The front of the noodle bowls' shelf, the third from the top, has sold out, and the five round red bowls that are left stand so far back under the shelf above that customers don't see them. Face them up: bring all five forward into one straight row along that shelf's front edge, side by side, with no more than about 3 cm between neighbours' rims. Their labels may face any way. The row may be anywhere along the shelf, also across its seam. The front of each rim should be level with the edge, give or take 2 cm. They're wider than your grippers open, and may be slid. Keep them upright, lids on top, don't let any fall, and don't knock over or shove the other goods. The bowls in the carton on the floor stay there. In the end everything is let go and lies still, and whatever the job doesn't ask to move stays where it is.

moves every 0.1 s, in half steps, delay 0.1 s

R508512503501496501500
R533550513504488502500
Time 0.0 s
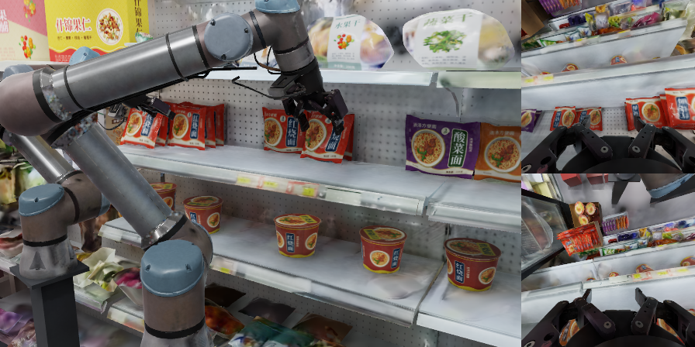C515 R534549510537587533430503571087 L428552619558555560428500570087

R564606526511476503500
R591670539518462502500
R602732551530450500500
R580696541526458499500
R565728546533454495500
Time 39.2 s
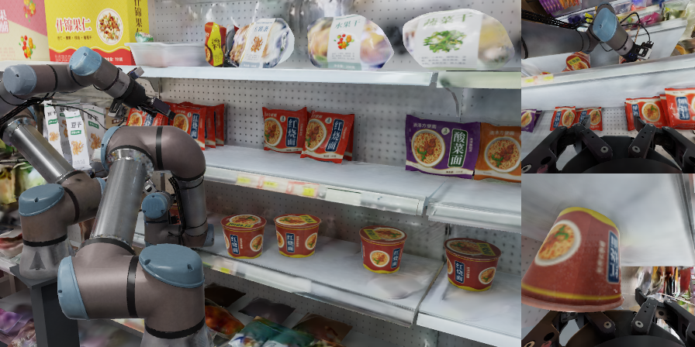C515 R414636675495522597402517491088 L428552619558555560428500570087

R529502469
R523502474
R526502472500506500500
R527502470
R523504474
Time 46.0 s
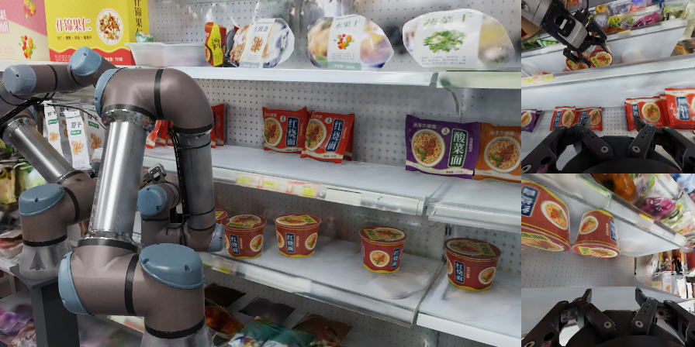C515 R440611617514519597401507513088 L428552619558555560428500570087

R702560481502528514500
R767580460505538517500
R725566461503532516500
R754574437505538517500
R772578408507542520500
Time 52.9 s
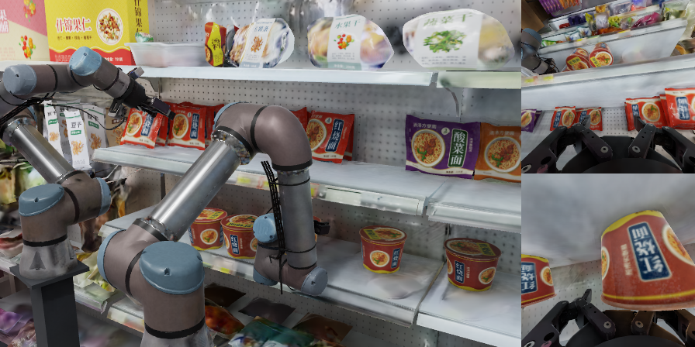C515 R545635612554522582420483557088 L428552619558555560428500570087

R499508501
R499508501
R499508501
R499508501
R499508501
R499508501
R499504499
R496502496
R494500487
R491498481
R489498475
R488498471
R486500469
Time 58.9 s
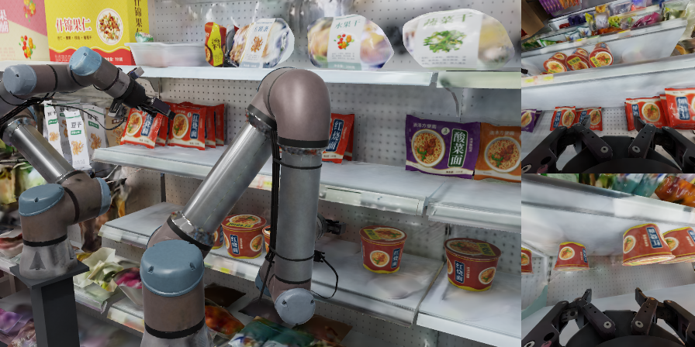C515 R545619561533524592407492535088 L428552619558555560428500570087

R674568412504496510500
R670558399508498509500
R662550390511500506500
R658544383512502505500
R643536386514504504500
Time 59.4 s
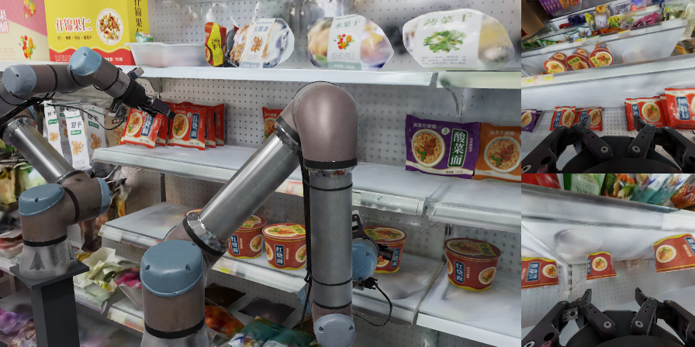C515 R574630547530523593407486533088 L428552619558555560428500570087

R610528407511504503500
R573518435508502503500
R542512460
R523506477
R511504488
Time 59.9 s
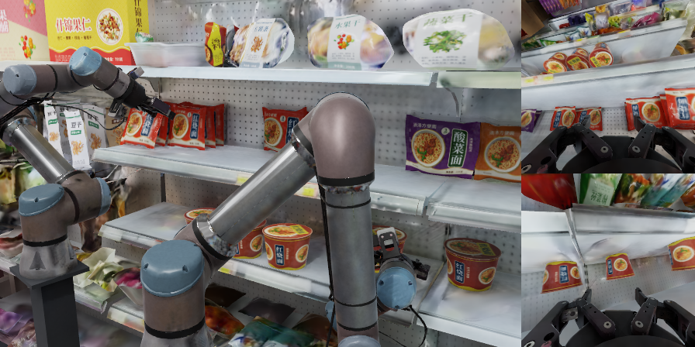C515 R589633535531519593407483534088 L428552619558555560428500570087

R505502493
R502502496
hold
hold
hold
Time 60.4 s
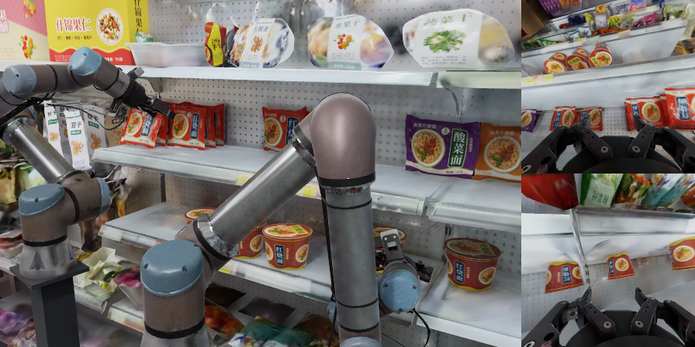C515 R590634533531519593408483534088 L428552619558555560428500570087

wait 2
R503500513500502500500
R508500525499504499500
R514500533499506499500
R517500541499506499500
R519500545500508500500
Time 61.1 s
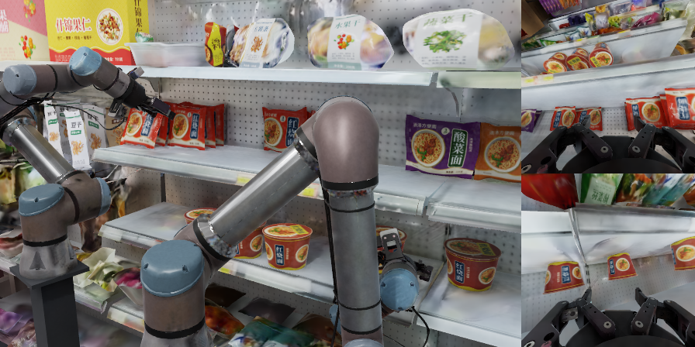C515 R591634535532519593408483535088 L428552619558555560428500570087

R520502546500508500500
R516502542499508501500
R516502542499506501500
R516500542499506501500
R517500544500506500500
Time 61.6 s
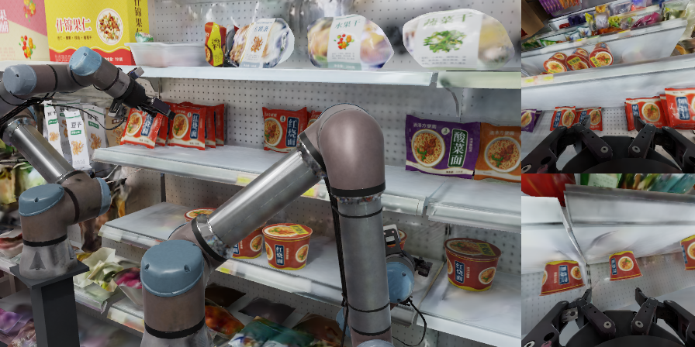C515 R593634542535520591409483539088 L428552619558555560428500570087

R519500545500508500500
R520500546500508500500
R520500546500508500500
R519500542499508501500
R519500542499506501500
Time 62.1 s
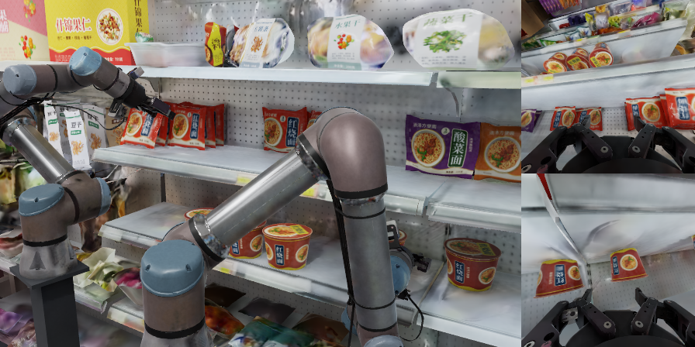C515 R596634548539520590411483542088 L428552619558555560428500570087

R517500544499506501500
R517500544499508501500
R519500545500508500500
R519500545500508500500
R520502546500508500500
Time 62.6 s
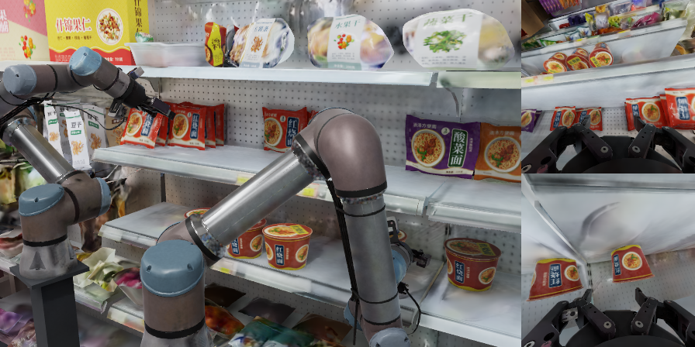C515 R599635555542521588413483545088 L428552619558555560428500570087

R516500542500506500500
R517500544500506500500
R517500544499506501500
R519500545499508501500
R519500545499508501500
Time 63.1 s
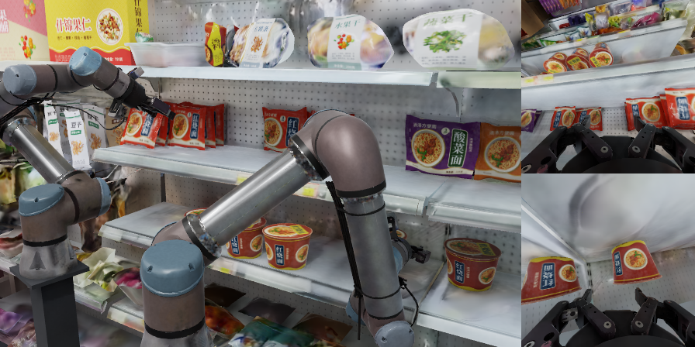C515 R601635561545521587414483548088 L428552619558555560428500570087

R520502546499508501500
R520502546499508501500
R516502542500506500500
R516502542500506500500
R516500542500506500500
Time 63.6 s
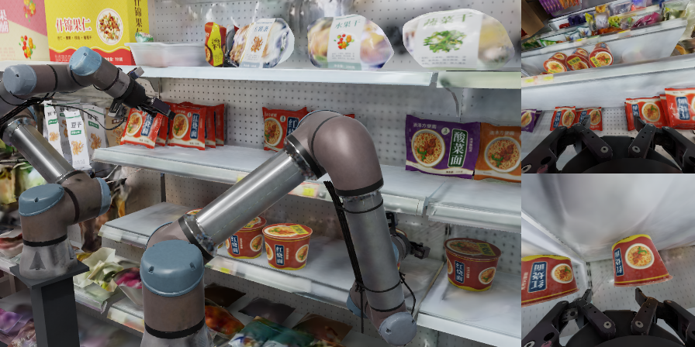C515 R604635568548522585416483552088 L428552619558555560428500570087

R517500541500506500500
R516500539500506500500
R515500538499506501500
R514500533499506501500
R511500530
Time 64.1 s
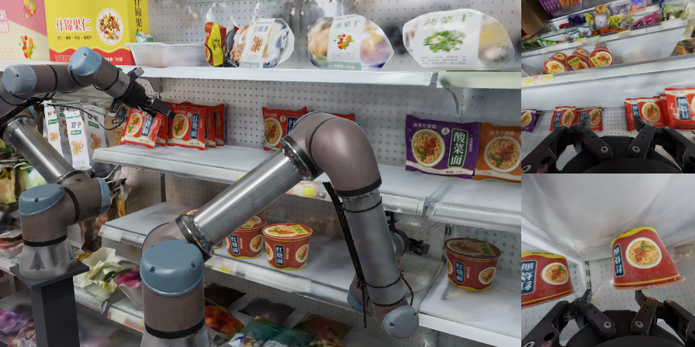C515 R607635573551522583418483555088 L428552619558555560428500570087

R511500528499506501500
R510502526
R510502523
R507502517
R506502516
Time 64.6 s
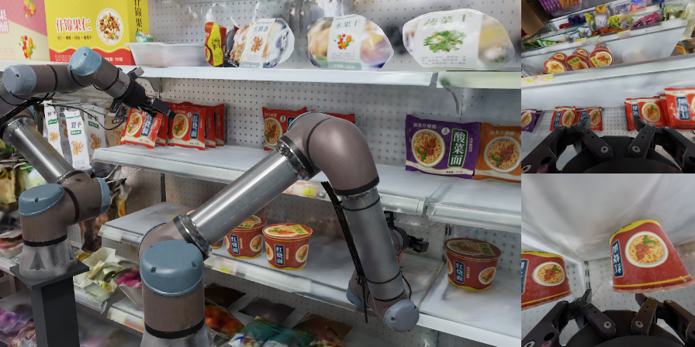C515 R608635577553523582419483557088 L428552619558555560428500570087

R508502515
R506502513
R506502513
R508502512
R506502510
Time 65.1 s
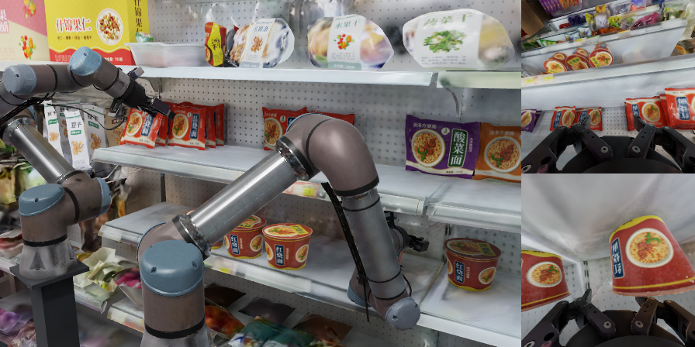C515 R609636579553523582420483557088 L428552619558555560428500570087

R506502510
R505502509
R505502509
R504502507
R502504506
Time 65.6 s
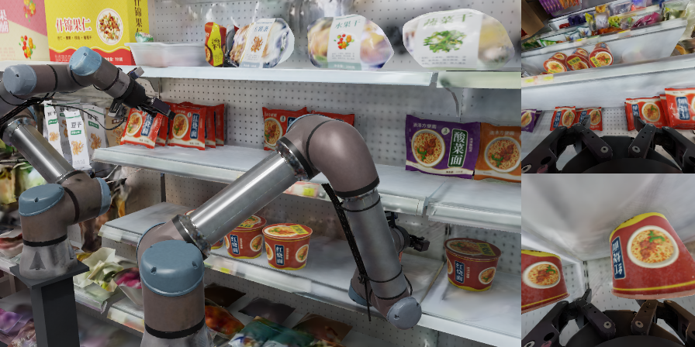C515 R610636581553523582420483557088 L428552619558555560428500570087

R501504504
R501506504
R501506504
R501506504
R501508504
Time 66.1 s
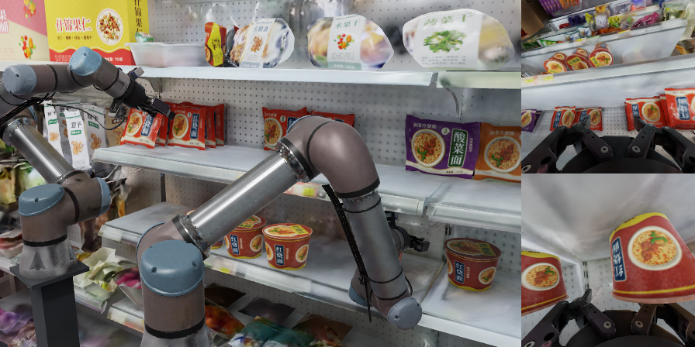C515 R610637581553523582420483557088 L428552619558555560428500570087

R501508504
R501506501
R501506501
R501506501
R501506501
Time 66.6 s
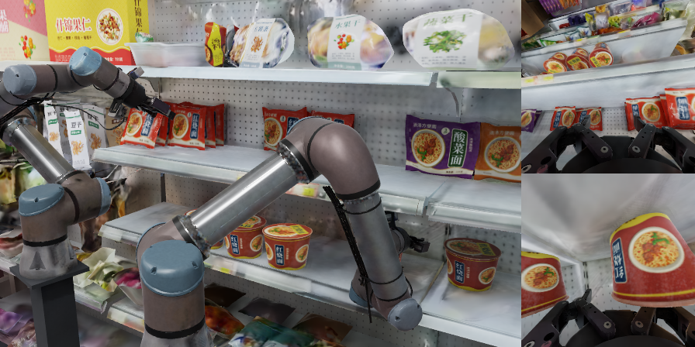C515 R611637582553522582420483557088 L428552619558555560428500570087

R500504500
R500504500
R500504500
R500504500
R500504500
R497502500
R493500498
R483500493
R472498490
R475498490
R470498487
R465500485
R471500488
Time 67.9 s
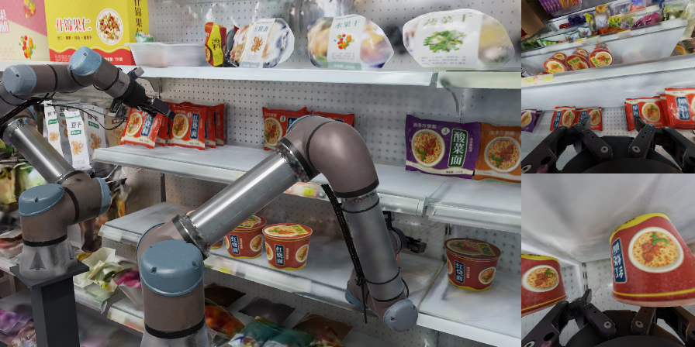C515 R608637580553523582420483557088 L428552619558555560428500570087

R467500487
R464500487
R471500488
R467500487
R464500484
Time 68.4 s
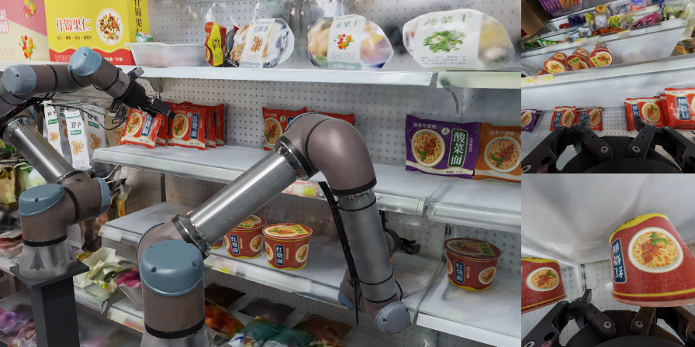C515 R603637578553523582420483557088 L428552619558555560428500570087

R470498487
R467498487
R465498485
R471500488
R467500487
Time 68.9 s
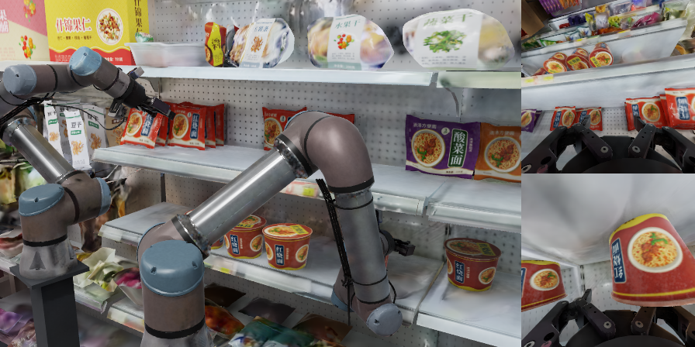C515 R598637576553523582420483557088 L428552619558555560428500570087

R465500485
R471500488
R467500487
R465500485
R471500488
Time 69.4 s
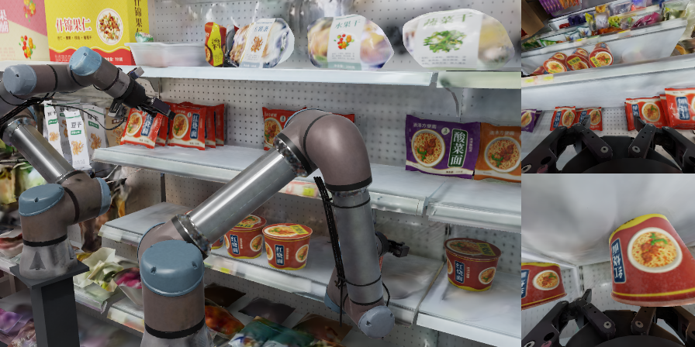C515 R593637574553523582420483557088 L428552619558555560428500570087

R467500487
R464500484
R470498487
R467498487
R465498485
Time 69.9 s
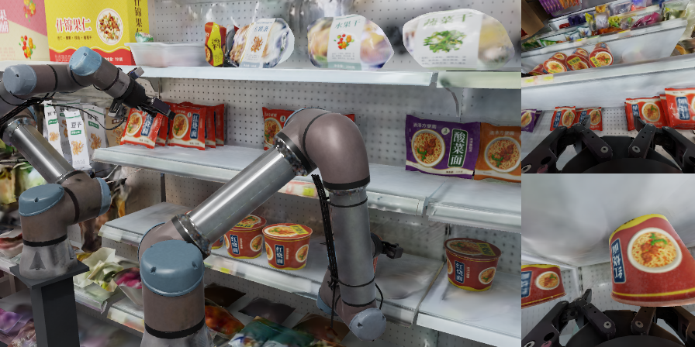C515 R588637572553523582420483557088 L428552619558555560428500570087

R471500488
R467500487
R465500485
R471500488
R467500487
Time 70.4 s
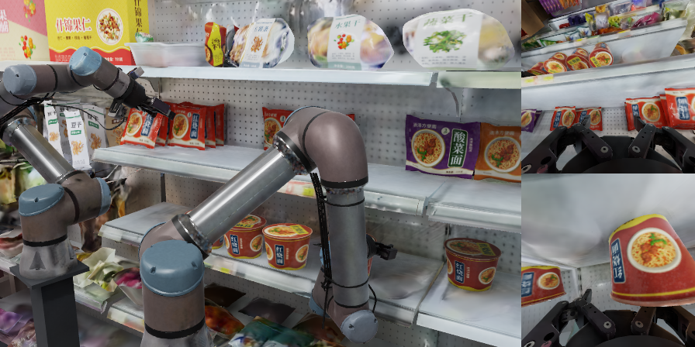C515 R584637570553523582420483557088 L428552619558555560428500570087

R465500485
R471498488
R467498487
R465500485
R470500487
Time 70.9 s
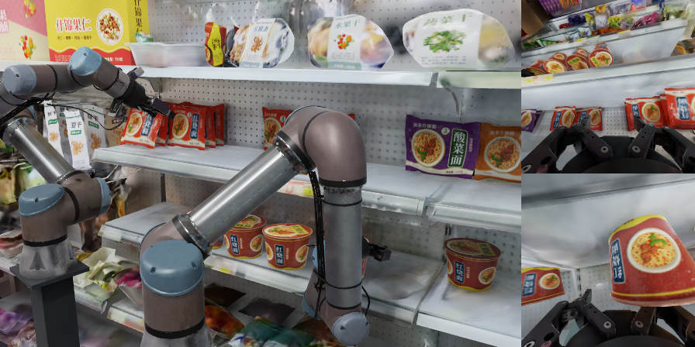C515 R579637568553523582420483557088 L428552619558555560428500570087

R467500487
R465500485
R471500488
R470500487
R470500487
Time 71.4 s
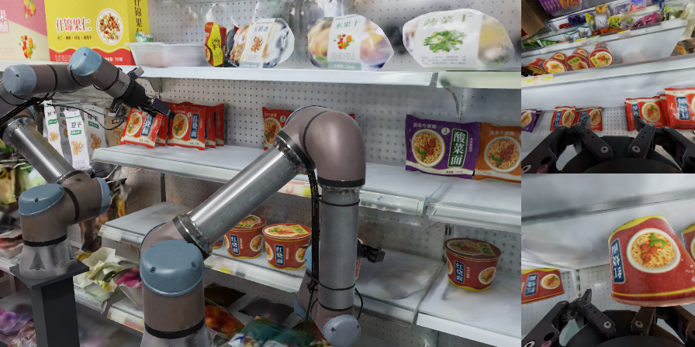C515 R574637566553523582420483557088 L428552619558555560428500570087

R470500487
R478500490
R485500495
R500474473497498487500
R514448453494496476500
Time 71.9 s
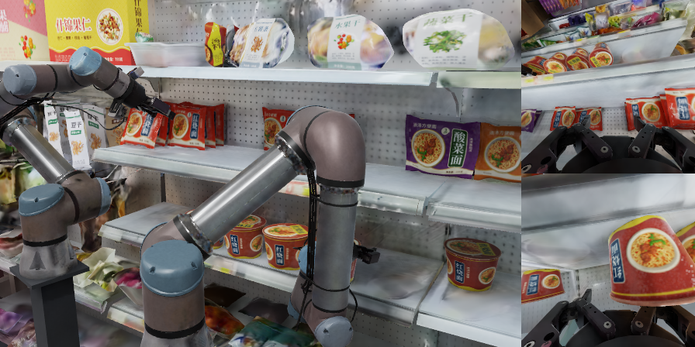C515 R571637564553523582420483557088 L428552619558555560428500570087

R515450454494496476500
R513456464496496480500
R507472478497498487500
R503484489499500493500
R503490495
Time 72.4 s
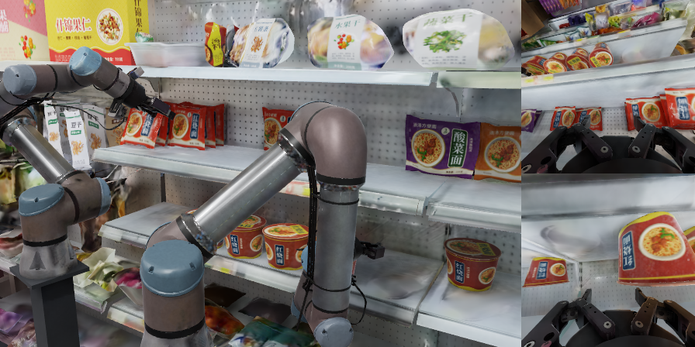C515 R572632559554520582417492556088 L428552619558555560428500570087

R501492499
R501494499
hold
hold
hold
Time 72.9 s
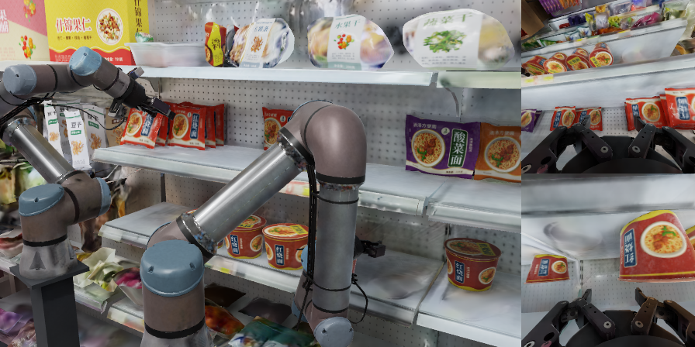C515 R572631558554519582417493556088 L428552619558555560428500570087

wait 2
R524508497499498501500
R586520482496496498500
R664530459495492497500
R732536430493490493500
R699530435495492494500
R704522420496492493500
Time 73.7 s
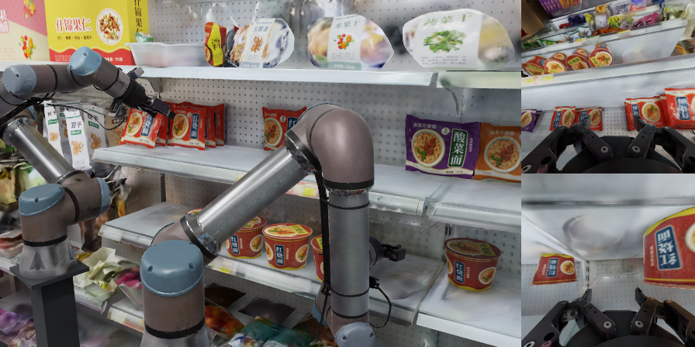C515 R589633555553520583416495554088 L428552619558555560428500570087

R667512426498492494500
R621508443499494496500
R576504462
R542504478
R520504490
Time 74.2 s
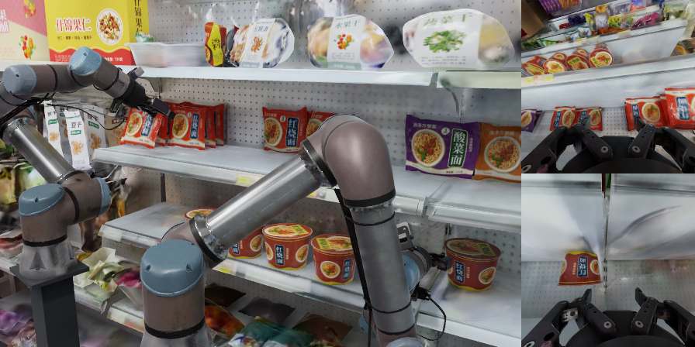C515 R611635545550519584414499551088 L428552619558555560428500570087

R509504495
R503504497
R501504499
hold
hold
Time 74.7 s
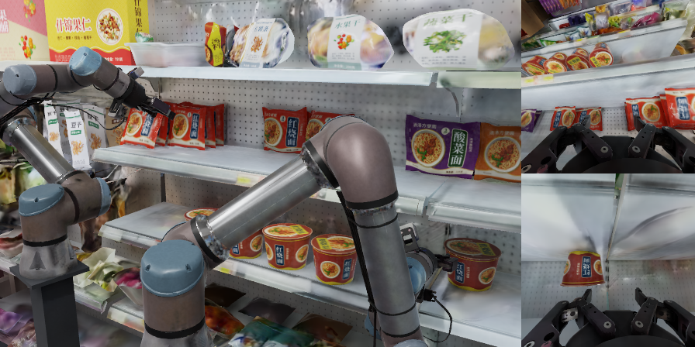C515 R613635544550519585414499551088 L428552619558555560428500570087

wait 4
R510500499
R540504491501498504500
R582510481505494509500
R628510466506490513500
R663508451509488516500
